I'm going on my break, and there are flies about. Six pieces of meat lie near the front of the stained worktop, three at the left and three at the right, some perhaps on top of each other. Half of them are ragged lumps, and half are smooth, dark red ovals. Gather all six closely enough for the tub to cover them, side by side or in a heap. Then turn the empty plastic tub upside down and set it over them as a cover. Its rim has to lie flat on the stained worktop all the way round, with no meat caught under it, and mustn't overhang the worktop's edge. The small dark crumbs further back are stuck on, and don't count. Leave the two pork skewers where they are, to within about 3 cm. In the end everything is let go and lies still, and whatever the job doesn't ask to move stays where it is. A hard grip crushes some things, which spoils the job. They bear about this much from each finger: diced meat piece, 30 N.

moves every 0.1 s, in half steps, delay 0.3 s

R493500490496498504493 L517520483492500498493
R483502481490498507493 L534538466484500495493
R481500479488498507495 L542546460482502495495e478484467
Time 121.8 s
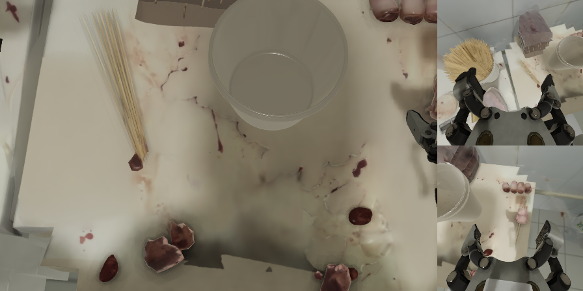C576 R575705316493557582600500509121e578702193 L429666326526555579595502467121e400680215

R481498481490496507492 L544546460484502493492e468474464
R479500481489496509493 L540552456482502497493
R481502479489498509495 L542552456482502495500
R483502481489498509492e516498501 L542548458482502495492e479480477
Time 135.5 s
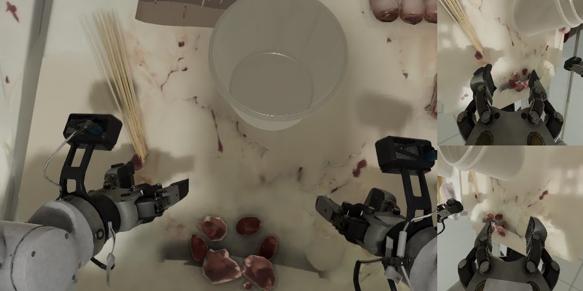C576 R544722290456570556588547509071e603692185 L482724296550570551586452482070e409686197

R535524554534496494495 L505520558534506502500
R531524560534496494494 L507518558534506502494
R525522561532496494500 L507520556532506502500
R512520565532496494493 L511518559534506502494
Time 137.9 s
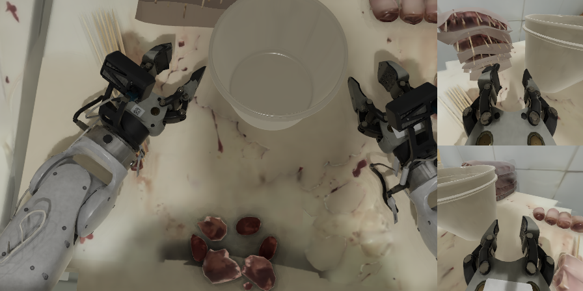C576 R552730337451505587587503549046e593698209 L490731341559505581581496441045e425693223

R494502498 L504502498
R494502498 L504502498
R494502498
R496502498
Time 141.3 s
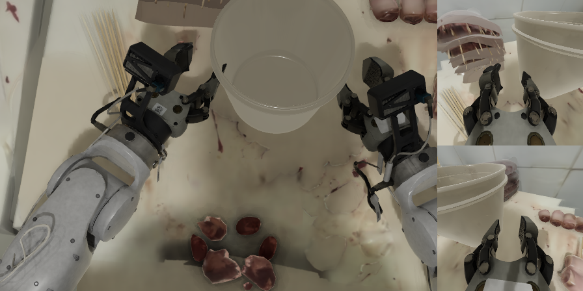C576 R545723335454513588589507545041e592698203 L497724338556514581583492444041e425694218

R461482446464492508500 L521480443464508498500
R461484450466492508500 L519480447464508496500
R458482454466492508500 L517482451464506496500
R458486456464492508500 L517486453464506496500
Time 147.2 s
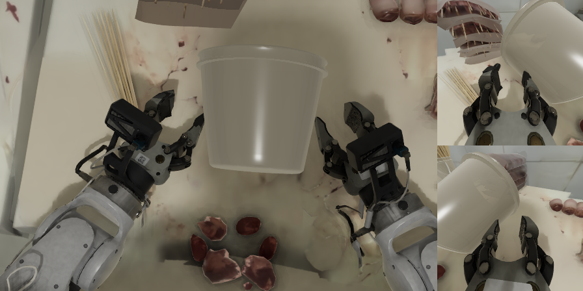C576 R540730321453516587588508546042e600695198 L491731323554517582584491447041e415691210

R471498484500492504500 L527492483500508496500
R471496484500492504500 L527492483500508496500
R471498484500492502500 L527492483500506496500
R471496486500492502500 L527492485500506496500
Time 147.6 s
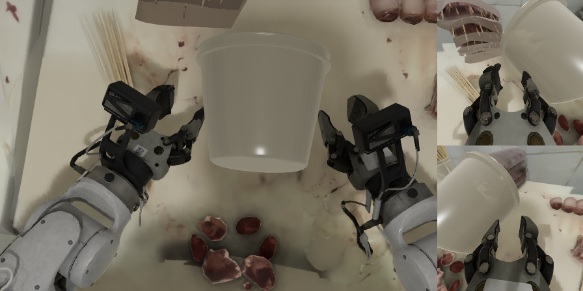C576 R540723321453522585588513546042e603694197 L491725322555523580584486447041e412689209

R471496486500492504500 L527490485500506496500
R471496486500492504500 L527490485500508496500
R469470474484492505500 L526466473484508497500
R468446460466494506500 L522440459468508496500
R468430454466494506500 L522424455468508496500
R469440450466492506500 L521440451466508496500
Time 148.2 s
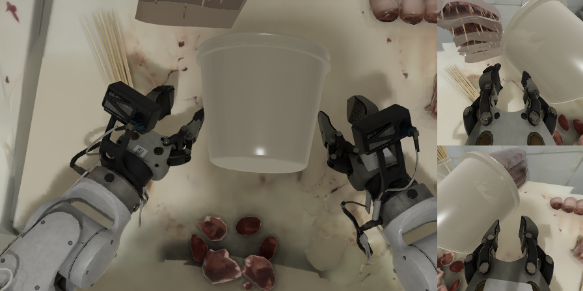C576 R539724319453528584588516545042e604693197 L491725321554529579584484448041e411688209

R469458444466492506500 L519456445464508496500
R467464444468494506500 L519462441466506496500
R467474438466494508500 L517468437466506496500
R468474434464494508500 L518472433464508496500
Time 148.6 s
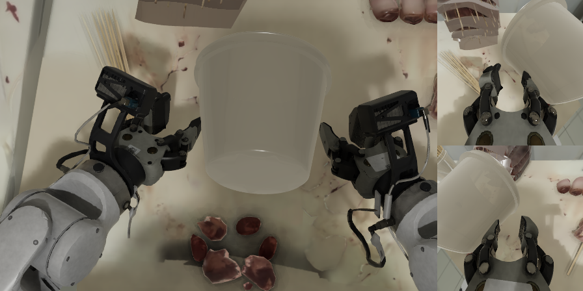C576 R539714311453549573588529537042e607691197 L490716313554550567584470455041e406685209

R468478432464494508500 L518476433464508496500
R468480434466492508500 L516478433466508496500
R470488432466492508500 L516484431464508496500
R470492430464494508500e499500518 L516490431464506496500
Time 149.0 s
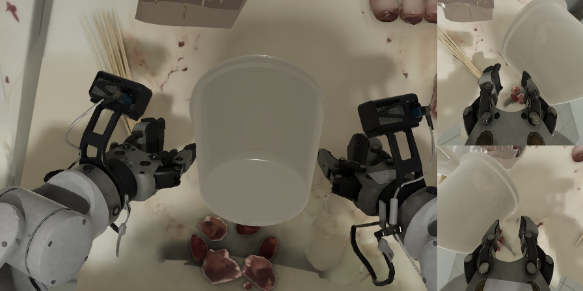C576 R537712300452567557588541526041e608690200 L489714302553567551584459465041e403683211

R472498430462494508500e503496522 L516494431464506496500e501500510
R470500432464494508500 L514496431462508496500
R473506436462494506500 L515498437462506496500
R471510438460492508500 L513502445464504496500
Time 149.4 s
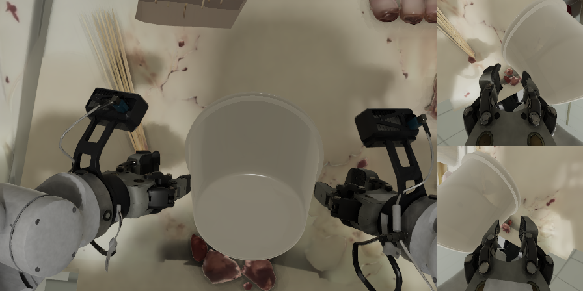C576 R535713288450578537586549513041e609690204 L487714289553579531585452478040e402682214

R475512449462494508500e522478539 L515508451462506496500e488482537
R476514457462496508500e524474541 L517512455462506496500e485478545
R484508469476492505505 L520504467476508497505
R483508477480494505505 L520506471478508495505
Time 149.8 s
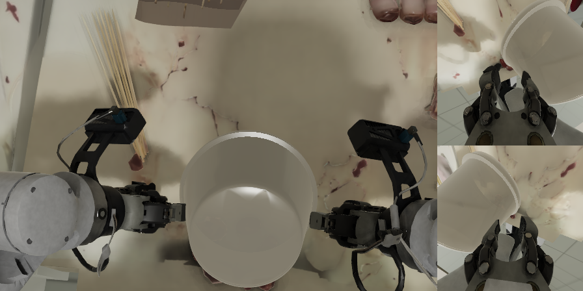C576 R534716278448584515585553498040e611688209 L486716280552585509585448492039e402681218

R481510475476496507505 L520508471474506495505
R481510477476496507505e510484529 L517508475476504497505e492482534
R481504483484496505505e517478527 L519502479484504495505e484474531
R483502481486494503505 L519500477486506495505
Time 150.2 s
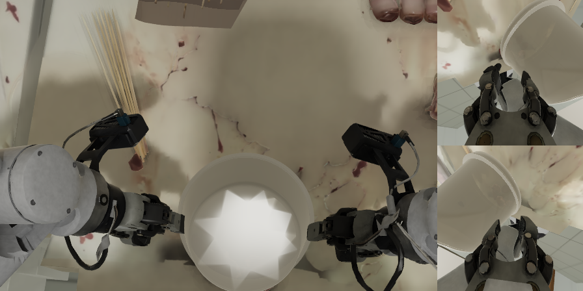C576 R534719275447585500585552489040e614684214 L486720277552585493585448501040e400678224

R483502483484494505505 L519502477484506495505
R483504485482496507505 L519502481482504495505
R483504487484496507505e507484526 L521502483482504495500e500484532
R483504487484496505505e510478529 L521500483482504495500e496478534
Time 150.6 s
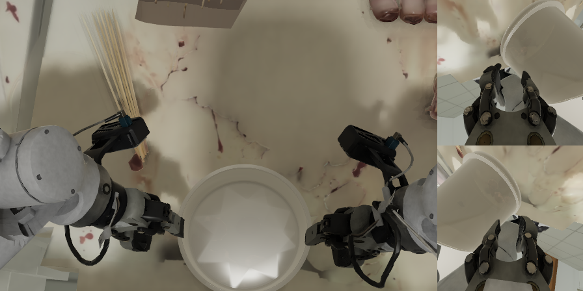C576 R533721273447584490584551484039e615682219 L485722275551584484586449506040e398675229

R485498485490496503506 L519494481488506495500
R483492489496496506506 L519492485496506494505
R483490489498496506506 L519490485498506494505
R483490489500496506506 L519490483498504494500
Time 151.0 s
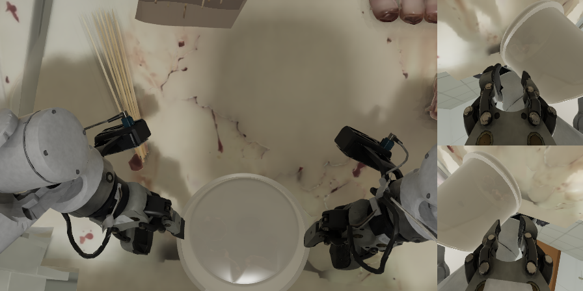C576 R533724273446583483584550479039e616680222 L485724275551583476586450512040e398673233

R483490489500496506506 L519490483498504494505
R483490489498496506506 L521488483498504494500
R485490489498496506506 L521486485498504494500
R483490489500496506506 L521488487498506494500
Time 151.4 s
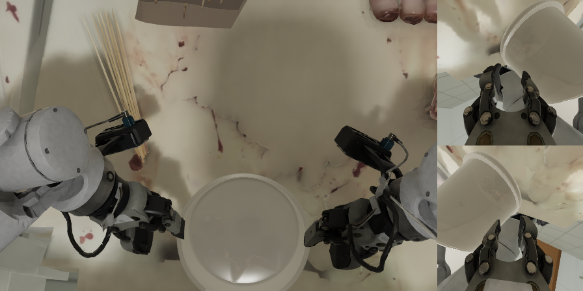C576 R533724273446582483584550478039e616679223 L485724275551583476586450512040e398672234

R483490489500496506506 L521488487498506494500
R483488489500494506506 L521488485498504494505
R485488489498494506506 L521490485498504494500
R485490489498496504506 L521488485498506494500
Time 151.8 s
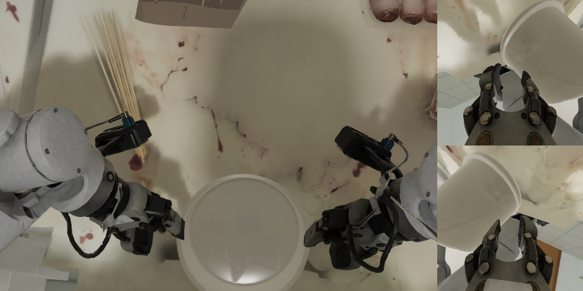C576 R533724273446582483584550478039e616679222 L485724275551583476586450512040e398672234

R485492489498496504506 L521488485498506494500
R485492489500496504506 L521488485498504494500
R485492489500496504506 L521490485498504494500
R485502487500496506506 L521500481498506494500
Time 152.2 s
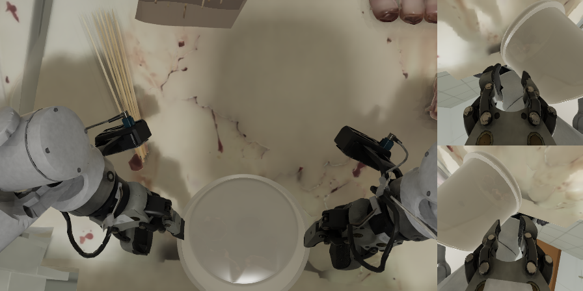C576 R533724273446582482584550479039e616679222 L485724275551583476586451512040e398672234

R485512483500496506506 L521508479498506492500
R485514483498496504506 L521512477498504494500
R485506487498496504506e512486509 L521506479498504494500e496490508
R485504489500496504506e513480511 L521502483498504494500e493486512
R487502487500496504506 L521500483498506494500
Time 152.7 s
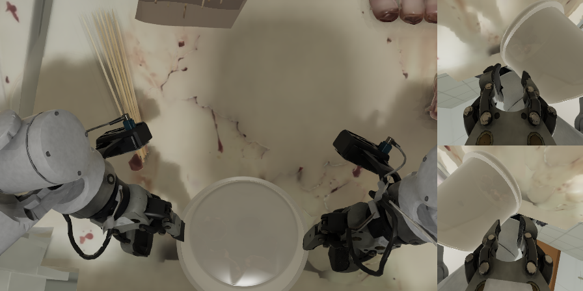C576 R533726271446582482584550479039e617679222 L485726274551583476586450512040e398672233

R487502489500496506506 L519502487498506494500
R487502489498496506506 L519502489498504494500
R488504491498496504505e506490508 L519502489498504494500
R486502491498496504505e507486510 L519500487498504494500e498492508
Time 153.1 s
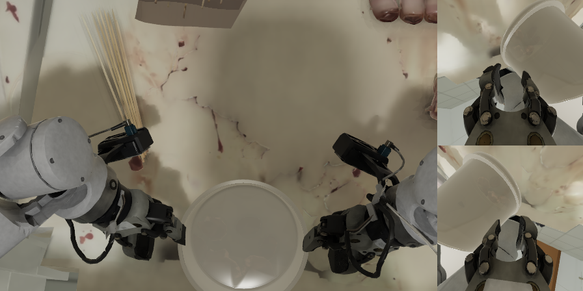C576 R533729271446582483584551479039e618677223 L485729274551583476586450511040e397671234

R488496493500496504505 L519494487498504494500e497492510
R486492493500496506505 L517492487498506496500
R486492493500496506505 L517490487498504494500
R486492493500498504505 L517490489498504494500
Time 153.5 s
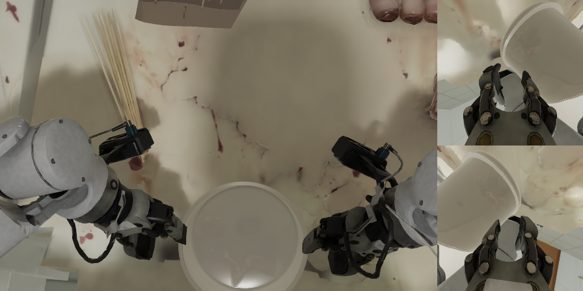C576 R534731271446582482584550479040e619676223 L486731274551582476586450512041e397670235

R486492491500498504505 L517490489498504494500
R484490491500496506505 L517492489498504496500
R484490491500496506505 L517492489
R486490493498498504505 L517492489500504494500
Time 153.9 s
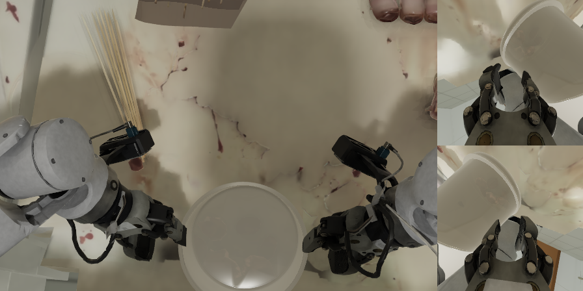C576 R534731271446582482584550479040e619676223 L485731273551582475586450511041e397670235

R486490493498498504505 L519490491500504494500
R484490493500496506505 L517490491
R484492493500496506505 L517490491
R484492493500496506505 L517490489
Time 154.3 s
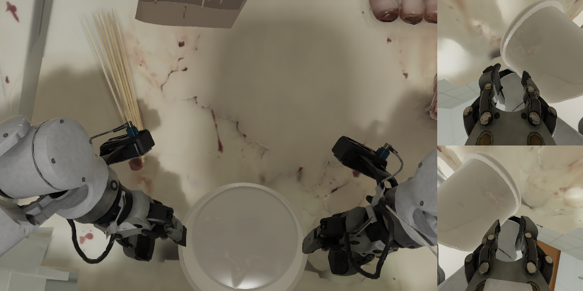C576 R534731271446582482584550479040e619676223 L485731273551582475586450511041e397670235

R484492491500498506505 L517490489
R496496496 L504496494
R510502499498496504505 L494502500
R524496499 L478496501
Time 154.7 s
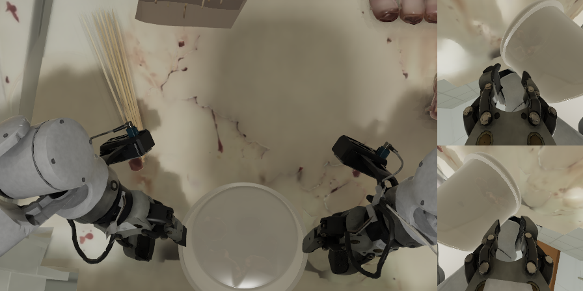C576 R534731271446582483584551479040e620675223 L485731273551582475586450511041e396669235

R538490498 L464490504
R554470501514502499500 L446470507514498501500
R564452502528502498500e561436447 L439452509528498500500
R564432500536500496500e565420439 L439432509536500498500
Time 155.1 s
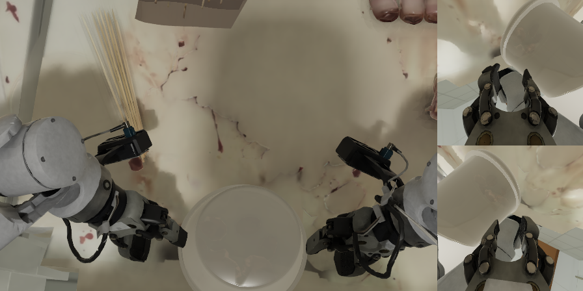C576 R537730271444581481583552480045e623672220 L482730273553581474585448510045e393666232

R562422499536500494500 L446420505536500498500
R538452498520500497500 L468450500520500501500
R518488497506500496500 L488488497506500502500
R504502496
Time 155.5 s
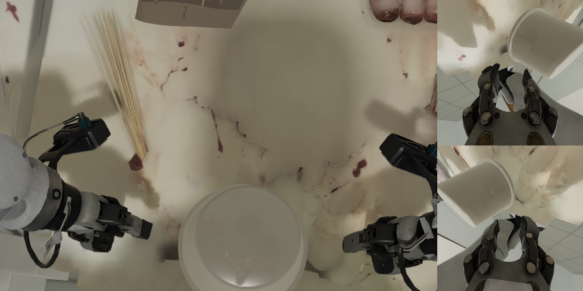C576 R548716272445583501583555493045e631662213 L471717276555583494583445498045e384656225

hold
hold
hold
hold
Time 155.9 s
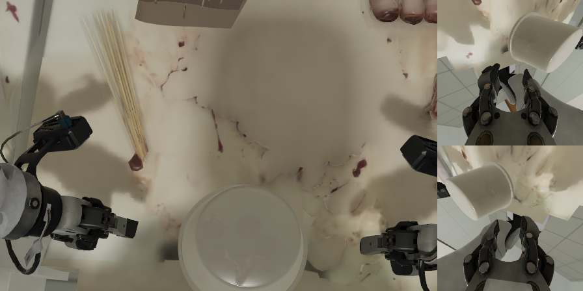C576 R550715271446584503584554494045e634657209 L469715275554584496584445497045e381651222

hold
hold
hold
hold
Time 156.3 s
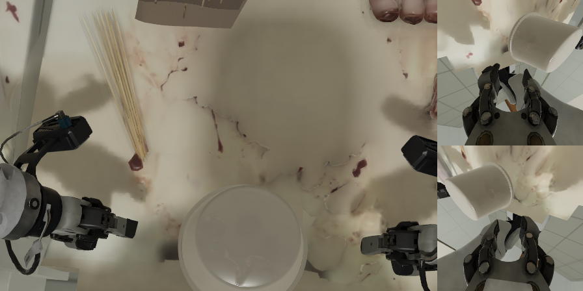C576 R550715271446584503584554494045e634657209 L469715275554584496584446496045e381651222

hold
hold
hold
hold
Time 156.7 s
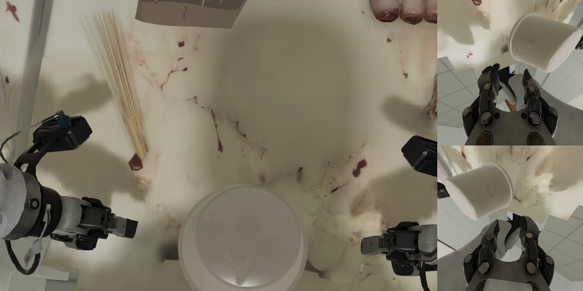C576 R550715271446584503584554494045e634657209 L469715275554584496584446496045e381651222

hold
hold
hold
hold
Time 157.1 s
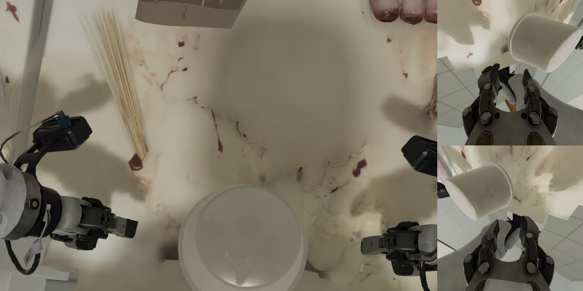C576 R550715271446584503584554494045e634657209 L469715275554584496584446496045e381651222

done
